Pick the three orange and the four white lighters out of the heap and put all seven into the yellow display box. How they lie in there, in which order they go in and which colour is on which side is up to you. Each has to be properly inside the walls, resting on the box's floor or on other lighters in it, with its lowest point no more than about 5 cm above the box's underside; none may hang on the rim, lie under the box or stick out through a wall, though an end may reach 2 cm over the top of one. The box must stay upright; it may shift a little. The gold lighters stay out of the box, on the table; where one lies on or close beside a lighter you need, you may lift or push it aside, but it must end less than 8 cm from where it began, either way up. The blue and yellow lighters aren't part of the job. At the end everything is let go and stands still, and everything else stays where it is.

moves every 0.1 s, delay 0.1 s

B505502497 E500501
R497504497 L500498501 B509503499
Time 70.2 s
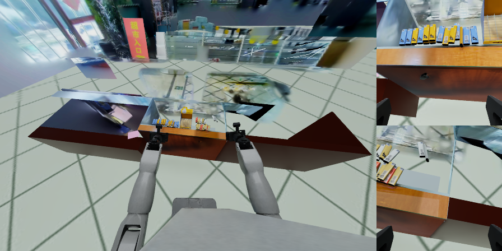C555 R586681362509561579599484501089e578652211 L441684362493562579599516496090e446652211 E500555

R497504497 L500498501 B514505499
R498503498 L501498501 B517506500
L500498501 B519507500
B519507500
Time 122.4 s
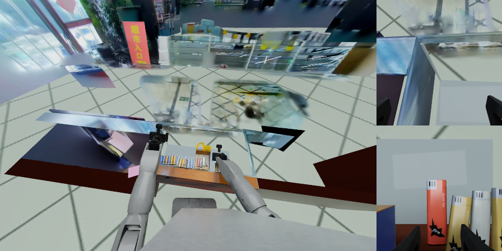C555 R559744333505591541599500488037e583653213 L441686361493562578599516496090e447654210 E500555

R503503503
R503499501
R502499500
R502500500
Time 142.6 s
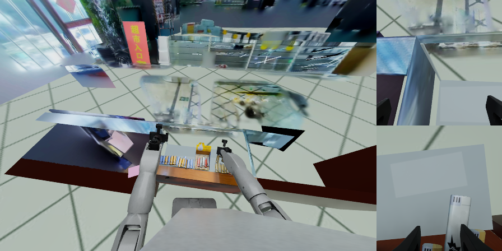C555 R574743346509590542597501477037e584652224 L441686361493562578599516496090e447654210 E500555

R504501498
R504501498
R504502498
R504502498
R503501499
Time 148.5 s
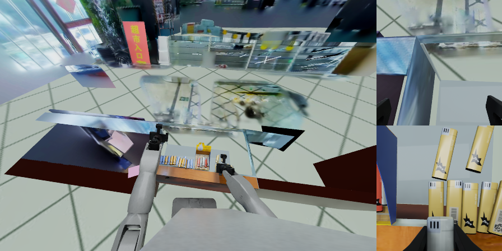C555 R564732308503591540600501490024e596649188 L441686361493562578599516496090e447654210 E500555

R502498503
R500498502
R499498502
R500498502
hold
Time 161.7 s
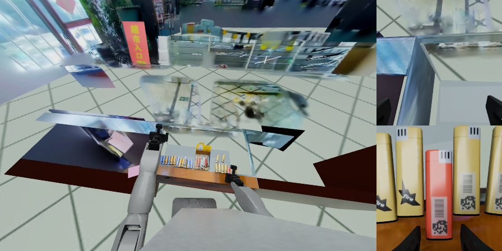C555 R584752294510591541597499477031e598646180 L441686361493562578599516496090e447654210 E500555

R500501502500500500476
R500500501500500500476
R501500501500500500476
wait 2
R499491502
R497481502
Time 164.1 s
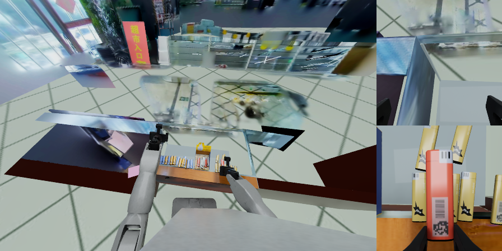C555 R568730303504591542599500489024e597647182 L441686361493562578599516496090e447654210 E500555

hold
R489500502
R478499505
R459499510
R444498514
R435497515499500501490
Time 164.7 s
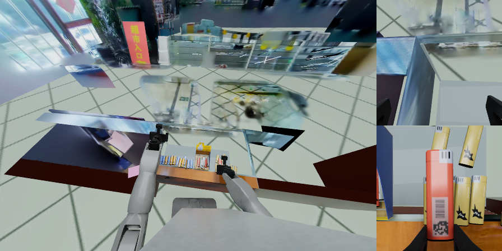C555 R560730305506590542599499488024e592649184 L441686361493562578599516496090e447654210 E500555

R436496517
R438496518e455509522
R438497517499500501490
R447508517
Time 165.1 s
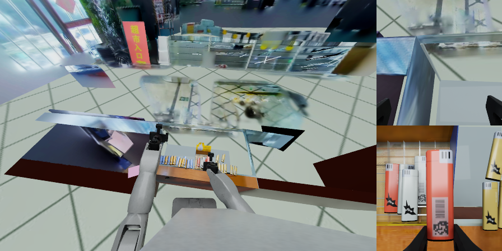C555 R533729312506591541599499488024e574653193 L441686361493562578599516496090e447654210 E500555

R469508512e480503518 Le500500500
R475513512
R486523511
R492536509
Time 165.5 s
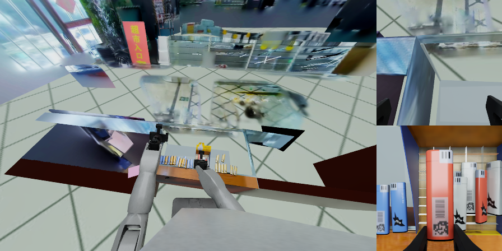C555 R522733316505591540599500488024e566654199 L441686361493562578599516496090e447654210 E500555

R496529509
R497523506
R497515503
R496511501
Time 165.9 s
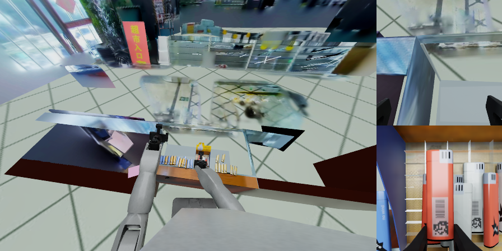C555 R522745318506592540599499488024e564655206 L441686361493562578599516496090e447654210 E500555

R497506500500500500514
R497503500500500501509
R497500501500500501508
R498500500
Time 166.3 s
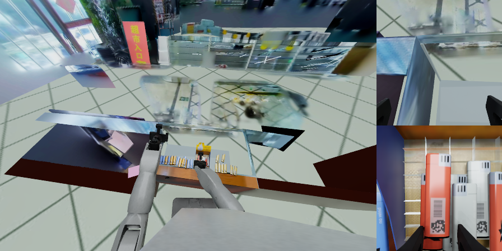C555 R522747318506591540599499488032e564655207 L441686361493562578599516496090e447654210 E500555

R498500500
R498500500
hold
hold
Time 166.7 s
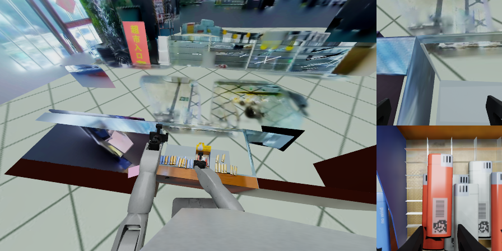C555 R522747318506591540599499488032e564655207 L441686361493562578599516496090e447654210 E500555

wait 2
R503491496
R506482491501500500500
R516471485503499500538
R528470475504499499538
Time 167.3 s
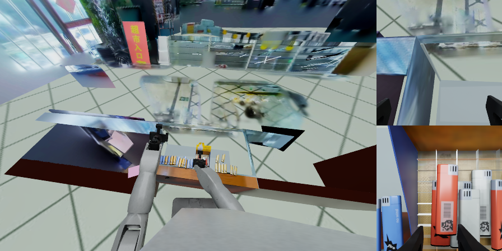C555 R519737319502590544599503489045e566654202 L441686361493562578599516496090e447654210 E500555

R544472469504500497524e530494451
R548472469504500497505e530491451
R541471470504500499500
R535469473504499500500
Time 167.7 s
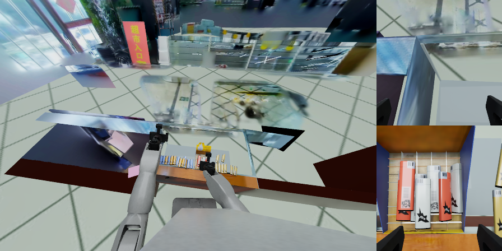C555 R536727311507587549599499488068e575652189 L441686361493562578599516496090e447654210 E500555

R529477479503499499500
R524484483502499499500
R512494490
R504497495e500498493
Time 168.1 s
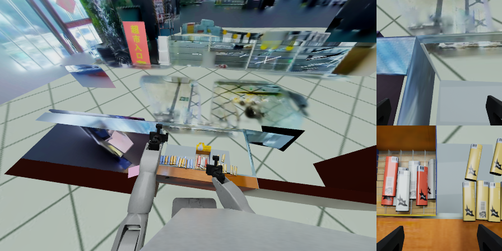C555 R546718304506585553599499489068e585649178 L441686361493562578599516496090e447654210 E500555

R501500498e497499496
R498501497
R500502496
R500501496
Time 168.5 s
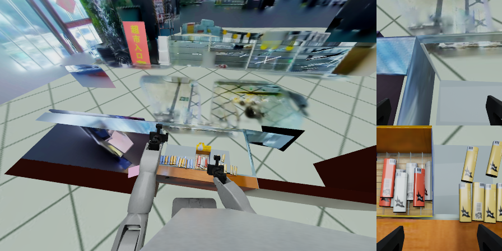C555 R547717304506585553599499489068e585648178 L441686361493562578599516496090e447654210 E500555

R501501497
hold
hold
hold
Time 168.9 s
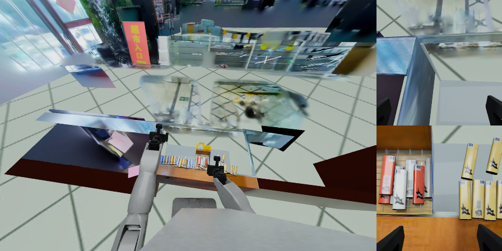C555 R547718303506585553599499489068e585648177 L441686361493562578599516496090e447654210 E500555

hold
hold
hold
hold
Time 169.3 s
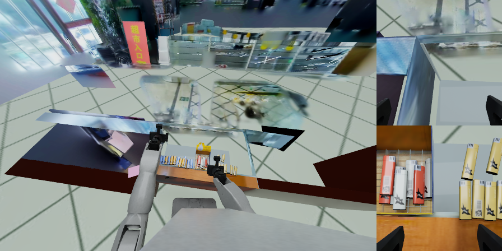C555 R547718303506585553599499489068e585648177 L441686361493562578599516496090e447654210 E500555

hold
hold
hold
hold
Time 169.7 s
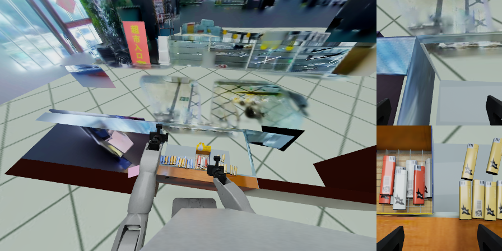C555 R546718303506585553599499489068e585648177 L441686361493562578599516496090e447654210 E500555

hold
hold
hold
hold
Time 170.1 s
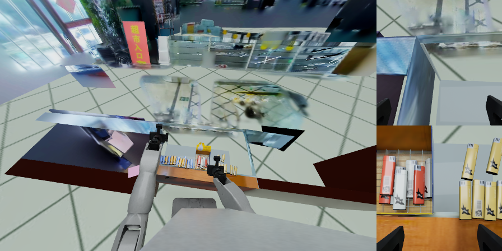C555 R546718303506585553599499489068e585648177 L441686361493562578599516496090e447654210 E500555

done
